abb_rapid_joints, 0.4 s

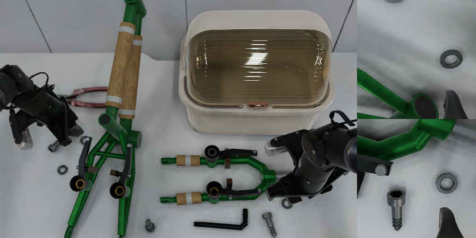R joints 20 108 -56 -5 41 3, 300 -207 65, 0 1 -100, 34 -94 -1, 37. L joints 7 131 -94 -24 51 -95, 473 296 66, 15 -30 -94, 89 45 0, 36. Camera -13 -8 852, 54 6 -84, 3 -100 -5
T_ROB_R: MoveAbsJ [19.6,108.5,-56.4,-5.0,40.7,3.4], vmax, fine, tool0;
T_ROB_R: g_MoveTo 36.9;
T_ROB_L: MoveAbsJ [7.1,131.1,-93.5,-24.5,50.6,-94.8], vmax, fine, tool0;
T_ROB_L: g_MoveTo 36.2;

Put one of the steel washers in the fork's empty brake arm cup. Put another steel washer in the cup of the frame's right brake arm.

T_ROB_R: MoveAbsJ [20.4,112.0,-56.3,-5.5,37.2,4.7], vmax, fine, tool0;
T_ROB_R: g_MoveTo 36.3;
T_ROB_L: MoveAbsJ [7.0,132.8,-91.6,-26.0,47.3,-93.0], vmax, fine, tool0;
T_ROB_L: g_MoveTo 35.6;
